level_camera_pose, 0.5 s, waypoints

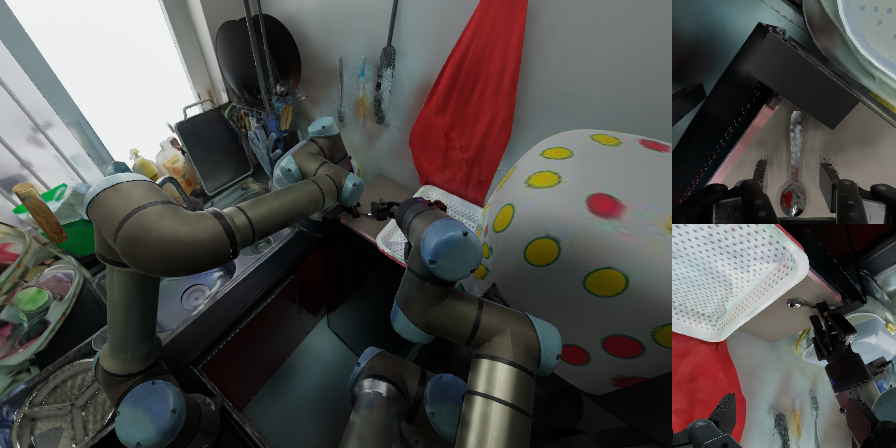R 147 486 495, -3 52 85, -100 -1 -3, 88. L 65 709 687, 33 94 -5, 13 1 99, 46. Camera 1104, 0 75 66, 100 0 0
R537622374497552585400499497088 L516677422533594495513501599046

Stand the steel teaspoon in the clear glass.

L516680422533594494513501599045
